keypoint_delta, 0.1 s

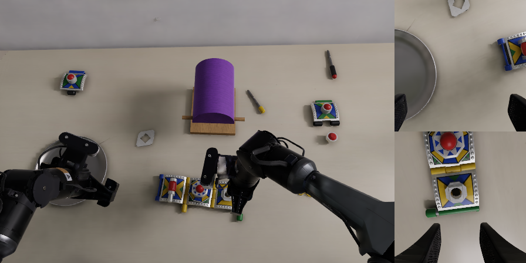R 76 748 215, -7 100 3, 26 -1 97, 38. L -247 698 215, 15 93 34, 92 0 -39, 98. Camera 872, -2 90 43, 100 3 0

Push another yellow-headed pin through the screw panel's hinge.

R526495525491499511506500496 L500500500504500498496500502
